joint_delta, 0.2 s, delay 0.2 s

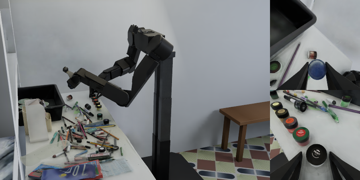R joints 4 41 24 -106 -33 21 23, 454 -160 16, 56 66 -50, 77 -64 0, 52. L joints 38 1 -38 81 47 -1 -65, 607 -125 133, 28 -74 -61, -72 -58 37, 32. Torso joints 20. Base. Camera 837 1852 806, -30 -89 -34, -95 32 0

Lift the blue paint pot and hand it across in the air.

R525545461441454490517507 L462482567550618561463489 B500500500
